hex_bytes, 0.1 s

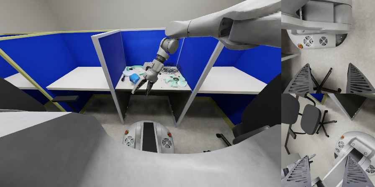R -14 377 430, -50 82 -27, 70 57 44, 119. L -246 634 77, 1 99 16, -6 16 -99, 119. Base. Head 4 42. Camera 557, -2 66 75, 100 3 0

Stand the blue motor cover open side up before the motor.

80080080080080080001E80080080080080080002D83F80C7FA800800
